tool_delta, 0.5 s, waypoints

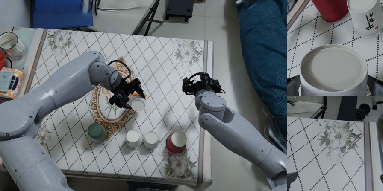R 217 912 405, 2 65 76, 100 0 -3, 81. L -25 941 315, 56 79 -23, -77 40 -49, 63. Camera 1095, 0 94 34, 100 0 0

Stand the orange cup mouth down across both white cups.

R500500500500500500501 L575525511510533454493
